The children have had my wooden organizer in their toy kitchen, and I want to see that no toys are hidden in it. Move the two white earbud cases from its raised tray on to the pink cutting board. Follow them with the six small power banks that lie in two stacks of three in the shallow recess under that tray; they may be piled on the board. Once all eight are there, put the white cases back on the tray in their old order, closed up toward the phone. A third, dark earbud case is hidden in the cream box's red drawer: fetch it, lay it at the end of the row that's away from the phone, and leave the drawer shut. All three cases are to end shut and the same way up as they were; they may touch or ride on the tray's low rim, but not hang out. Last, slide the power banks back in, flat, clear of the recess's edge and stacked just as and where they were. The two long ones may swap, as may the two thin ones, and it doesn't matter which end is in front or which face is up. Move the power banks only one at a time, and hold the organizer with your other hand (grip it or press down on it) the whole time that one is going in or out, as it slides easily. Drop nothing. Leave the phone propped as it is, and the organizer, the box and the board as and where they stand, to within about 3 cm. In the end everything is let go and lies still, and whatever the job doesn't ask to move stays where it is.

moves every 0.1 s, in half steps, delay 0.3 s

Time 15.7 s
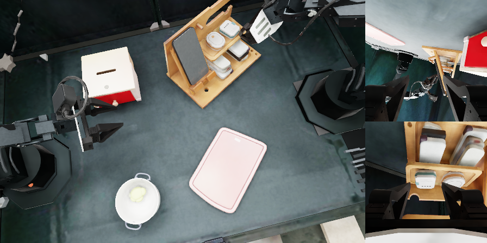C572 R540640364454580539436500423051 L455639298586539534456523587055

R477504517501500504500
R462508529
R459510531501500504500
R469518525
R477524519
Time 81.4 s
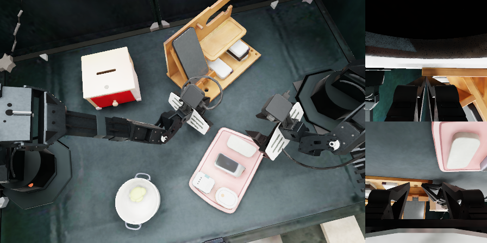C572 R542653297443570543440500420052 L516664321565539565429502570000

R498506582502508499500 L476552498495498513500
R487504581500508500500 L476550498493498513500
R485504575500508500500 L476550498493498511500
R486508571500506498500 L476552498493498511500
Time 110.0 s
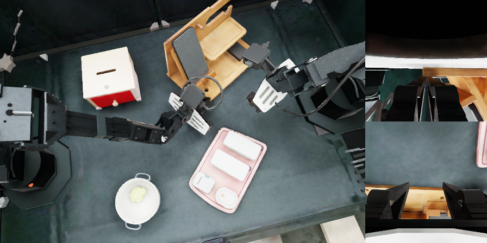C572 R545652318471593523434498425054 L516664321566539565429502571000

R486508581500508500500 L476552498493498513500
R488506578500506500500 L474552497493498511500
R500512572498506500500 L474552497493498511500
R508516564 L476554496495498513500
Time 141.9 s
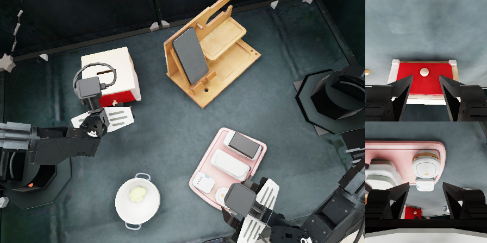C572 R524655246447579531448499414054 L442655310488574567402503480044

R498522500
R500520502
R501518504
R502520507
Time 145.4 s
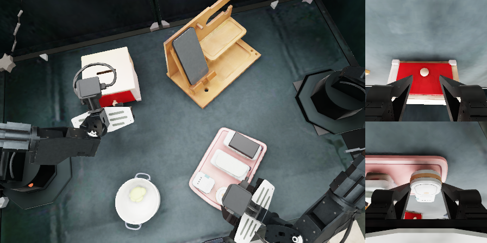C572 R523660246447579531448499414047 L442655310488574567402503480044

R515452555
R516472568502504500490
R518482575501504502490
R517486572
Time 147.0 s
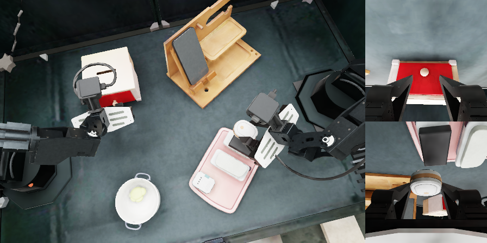C572 R535644289450579535440498420047 L442655310488574567402503480044

R503496579502504500490
R498496580502504500490
R495496575502506500490
R491496576502506500490
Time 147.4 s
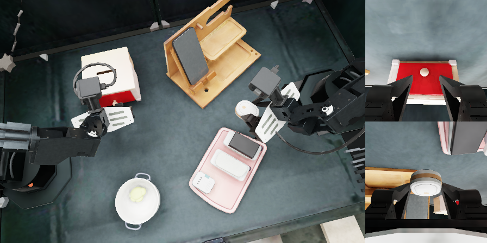C572 R537643302451579537437497422047 L442655310488574567402503480044

R486496579
R485496575504504499490
R477494573502506500490
R470490571502504500490
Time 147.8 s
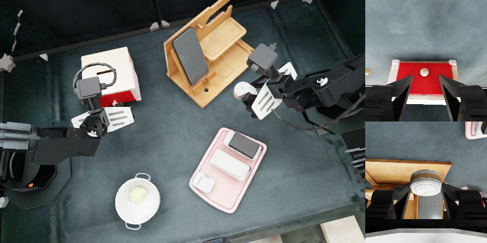C572 R536642316452579538435497424047 L442655310488574567402503480044

R465486572501506502490
R463486571501506502490
R463490573500504500490
R466492570500504500490
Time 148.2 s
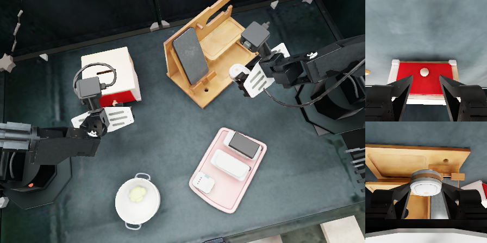C572 R533641329453578541432498426047 L442655310488574567402503480044

R461496573
R455500571500504502490
R458502561
R453508554
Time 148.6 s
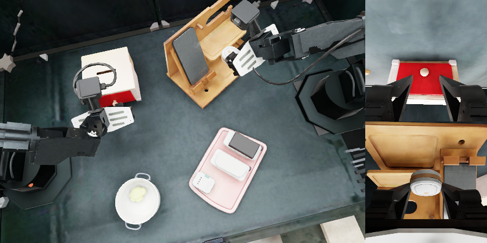C572 R529639342454578543430498429047 L442655310488574567402503480044

R451512545
R455510538502500500490
R467518531
R474524522500498498490
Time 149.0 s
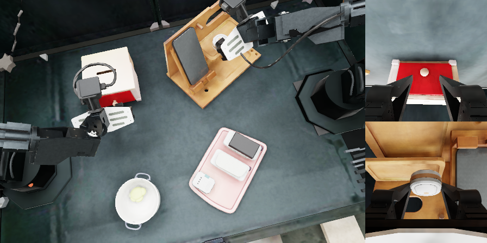C572 R522640353455578543429497430047 L442655310488574567402503480044

R479522517
R482518514
R484514513
R487512509
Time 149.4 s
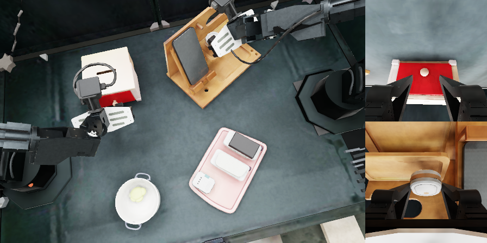C572 R518644357456578543428498430047 L442655310488574567402503480044

R488512505
R488510505
R491512504
R493514504
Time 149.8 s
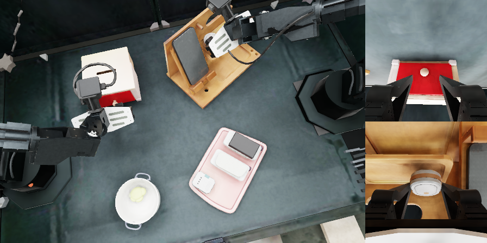C572 R517647359455578543429498430047 L442655310488574567402503480044

R495514503
R498510501
R498506501
R498506501
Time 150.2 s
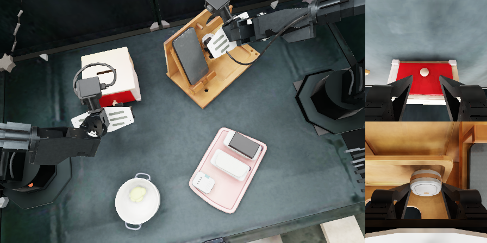C572 R516648359455578543429498430047 L442655310488574567402503480044

R498506501
R498506501
hold
hold
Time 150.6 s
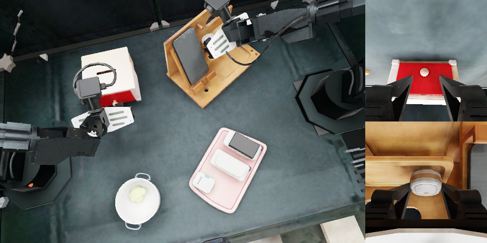C572 R516649359455578543429498430047 L442655310488574567402503480044

hold
hold
hold
R500500500500500498514
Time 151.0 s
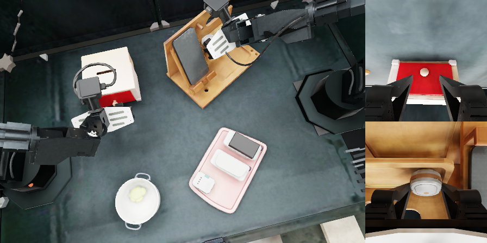C572 R516650359455578543429498430047 L442655310488574567402503480044

R500500500500500498506
R507478489
R517460482502500500500
R525446459
R534446440
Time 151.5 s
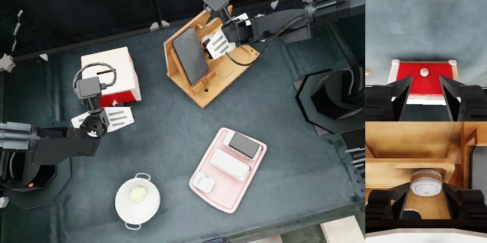C572 R516650359456579543429499430052 L442655310488574567402503480044

R527468449
R529488443498494500500
R533502434498494500500
R534504422498494500500
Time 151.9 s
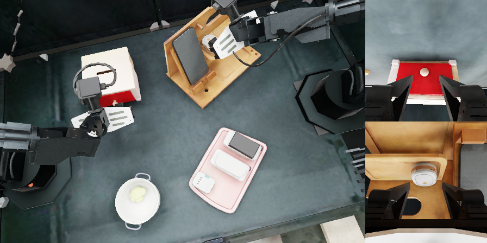C572 R520642354455578544428499430052 L442655310488574567402503480044

R537506419500492498500
R537506421500492498500
R538508425502492499500
R536508424502492499500
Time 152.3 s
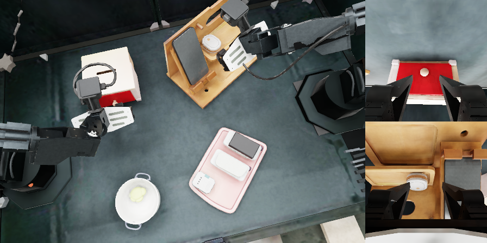C572 R525641343454578542430497429052 L442655310488574567402503480044

R536508423502492499500
R534508424503492497500
R526508422503492497500
R516504421500492498500
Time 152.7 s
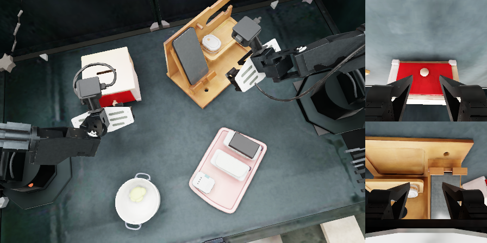C572 R530642329452578540432496426052 L442655310488574567402503480044

R511502418500492498500
R501502416502492499500
R495502414502492499500
R492504417502492499500
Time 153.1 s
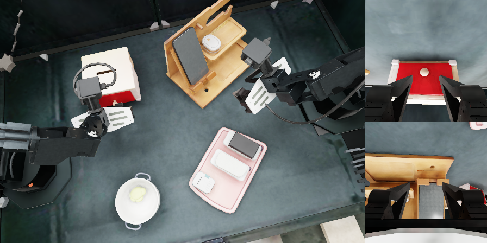C572 R534642316451578538435496424052 L442655310488574567402503480044

R481502419502492499500
R475502419500494498500
R474500423500494500500
R469500426500494500500
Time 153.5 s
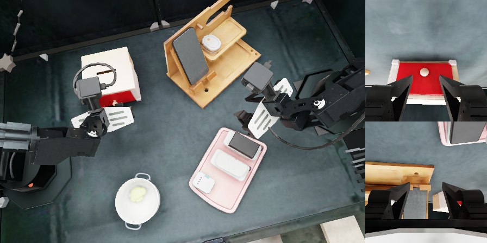C572 R532642301449578536438496421052 L442655310488574567402503480044

R463498427502492500500
R460498430502494499500
R461498428502494499500
R461496426502492499500
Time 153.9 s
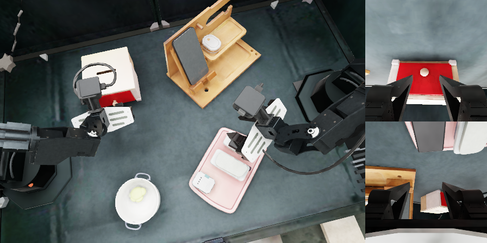C572 R527642288448578534441496419052 L442655310488574567402503480044

R463496429500492500500
R463496429500492500500
R461496426502492500500
R463494429502492500500
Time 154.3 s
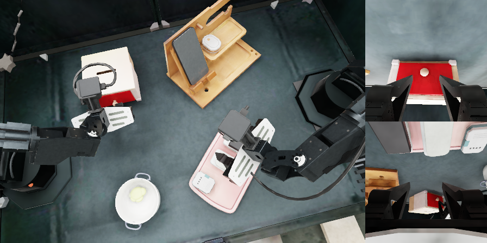C572 R519642276448579533443496418052 L442655310488574567402503480044

R472512439502492499500
R479524453502494499500
R485528463502494499500
R489524468
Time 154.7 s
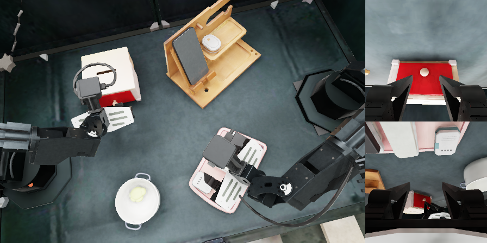C572 R512643265447579531446497416052 L442655310488574567402503480044

R494512476
R497510481
R498508485
R499510487
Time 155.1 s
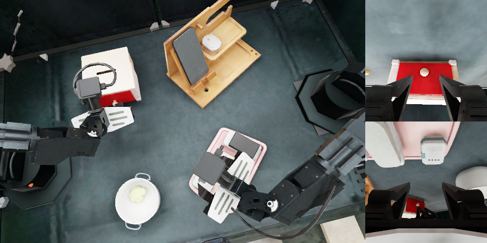C572 R509648259447579531447499415052 L442655310488574567402503480044

R499506487
R501506490
R501504490
R501504490
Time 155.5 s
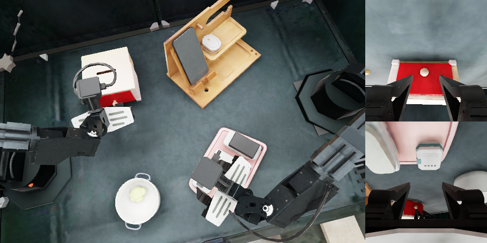C572 R508651258447579531448499415052 L442655310488574567402503480044

R500502492
R502498490
R502494492
R502490492
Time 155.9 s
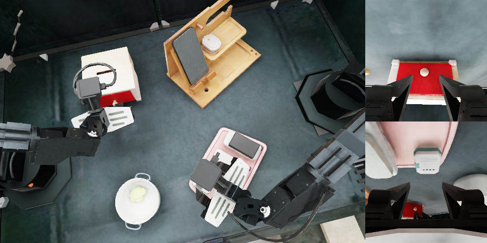C572 R508653257447579531448499415052 L442655310488574567402503480044

R502490492
R501490494
R501492494
R501494496
R500494498
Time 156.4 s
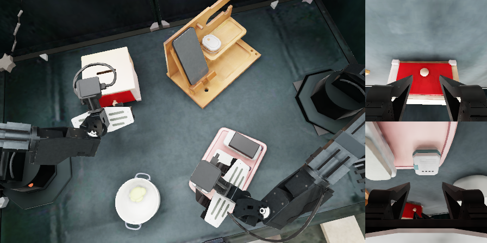C572 R508654257447579531448499415052 L442655310488574567402503480044

R500494500
R500494500
R500496500
R500496500
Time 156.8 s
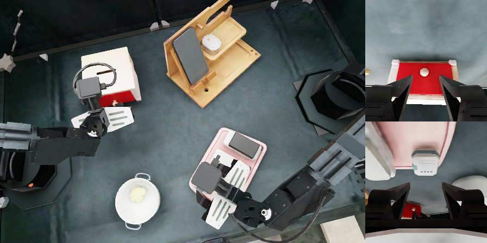C572 R508654256447579531449499414052 L442655310488574567402503480044

R500496500
R500496500
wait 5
R500516500
R500530500
R501540502
R505544505505500495500
R505546505505500495500
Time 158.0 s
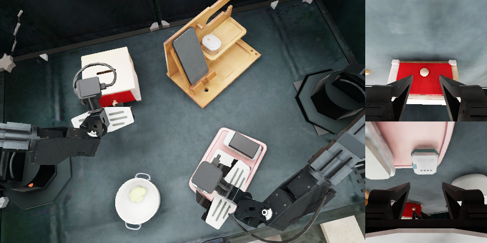C572 R507653256446578530448497415052 L442655310488574567402503480044

R505542505505500495500
R507542506505498495500
R507538506505498495500
R507540506505500495500
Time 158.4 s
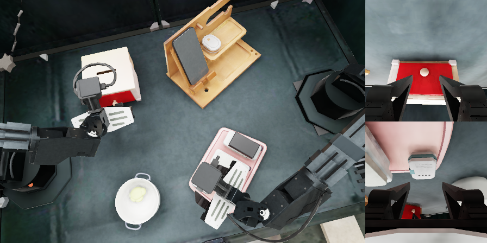C572 R507656256445578530448496415052 L442655310488574567402503480044

R507538506503500495500
R508538508503500495500
R506534508503498495500
R506530508505500495500
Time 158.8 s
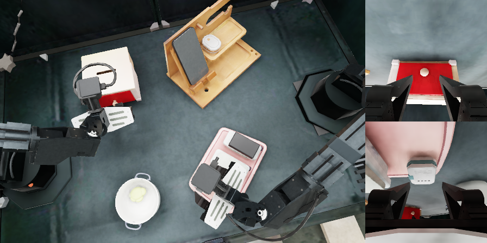C572 R507659255445578530448496415052 L442655310488574567402503480044

R506526508505500495500
R506524508505500495500
R506524510505500495500
R506522508505500495500
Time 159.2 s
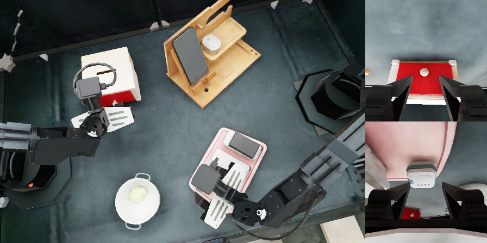C572 R507661255445578529449496414052 L442655310488574567402503480044

R504520507
R505514505
R503506503
hold
hold
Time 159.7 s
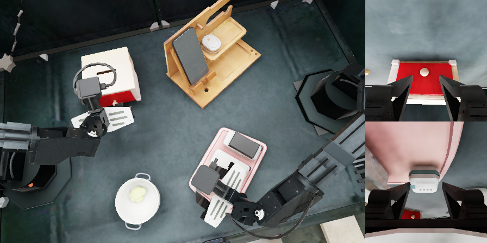C572 R507663256446579531448499414052 L442655310488574567402503480044

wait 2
R500500500500500500480
R500500500500500500480
R498498500500500502489
R500500500500500500491
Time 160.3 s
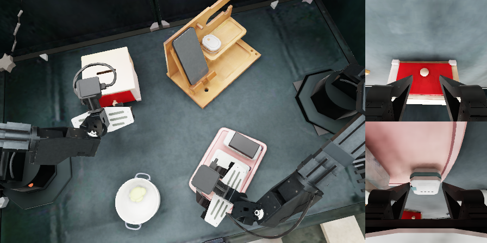C572 R508664256447579531448499414048 L442655310488574567402503480044

R500500500500500500491
R498498501500500500491
R500500500
R497466495498500501490
R492432492495500505490
R492402492495500505490
R491382494492500506490
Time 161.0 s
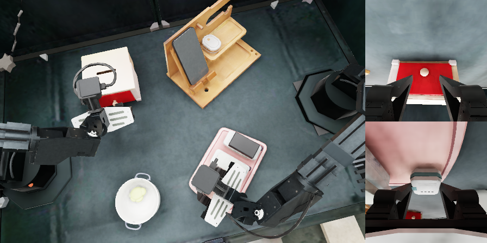C572 R508664256447579532448500414042 L442655310488574567402503480044

R512404519495502505490
R526430544497504503490
R532454554498506501490
R534470562
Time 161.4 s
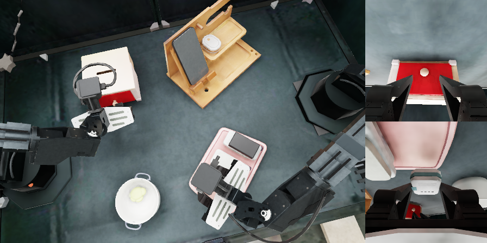C572 R508652256447579531449500414042 L442655310488574567402503480044

R536480569500506502490
R537484567500506502490
R537486567497506503490
R538486570497506503490
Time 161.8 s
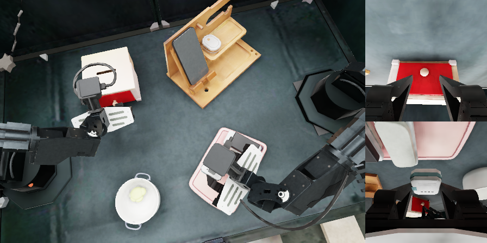C572 R515646265448579532447500415042 L442655310488574567402503480044

R534488569497506503490
R536490569499506504490
R539492572499508504490
R537494565500506502490
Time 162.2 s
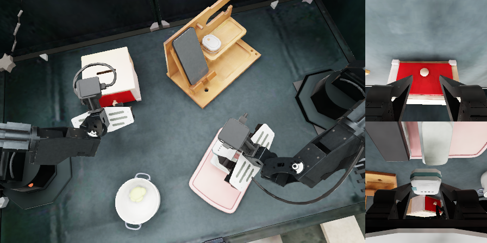C572 R522645277449579534444500417042 L442655310488574567402503480044

R536494569500506502490
R537494571500506502490
R534494569500506502490
R527496571500506502490
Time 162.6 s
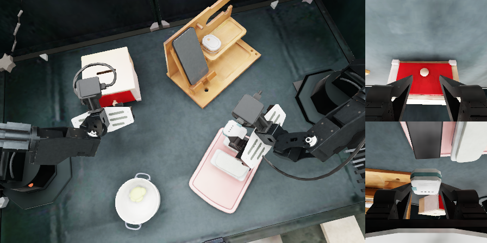C572 R529645289450579535441499419042 L442655310488574567402503480044

R524496576500506500490
R520498575500506500490
R511498577500506500490
R504498582
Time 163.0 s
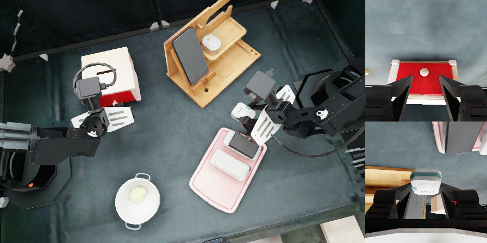C572 R535644301450579537438498421042 L442655310488574567402503480044

R501498579502506500490
R492498579502506500490
R485496577500506498490
R483498576
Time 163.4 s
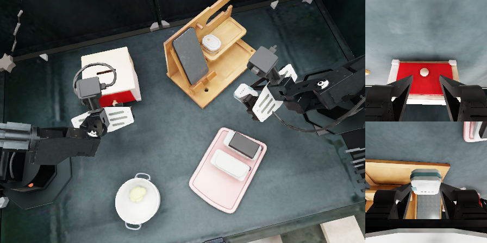C572 R537643315451579538436497424042 L442655310488574567402503480044

R479494575500506500490
R471486573499506504490
R467484572499506504490
R472486577499506504490
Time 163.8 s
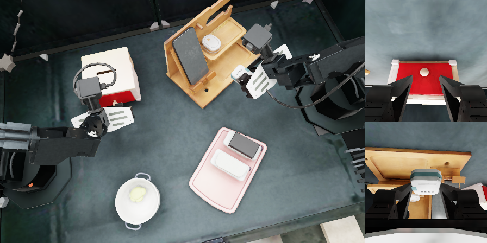C572 R535642329453579541433499426042 L442655310488574567402503480044

R477490581
R482492578500504502490
R487492577
R492492580500504502490
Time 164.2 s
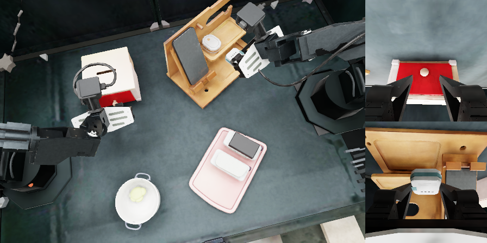C572 R532640342454578542431498427042 L442655310488574567402503480044

R492492579
R486500579
R479508573
R477508566499504504490
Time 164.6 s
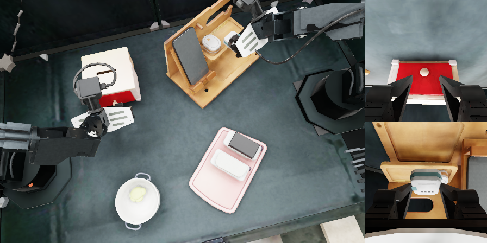C572 R532640356454578543430499428042 L442655310488574567402503480044

R478518544500504502490
R481526526
R483526516
R484522514498500501490
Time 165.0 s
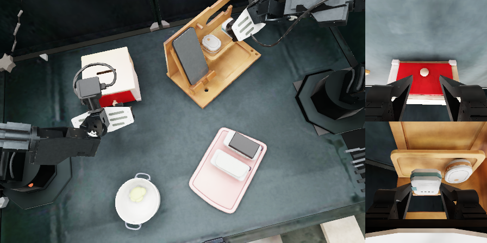C572 R531641367455578544429499430042 L442655310488574567402503480044

R489520512
R489516510
R490514506
R492514506
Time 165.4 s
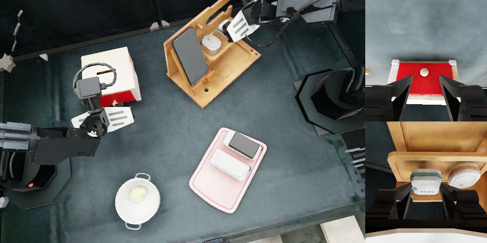C572 R529646370456578544429499430042 L442655310488574567402503480044

R494516507
R495518505
R497516503
R497510503
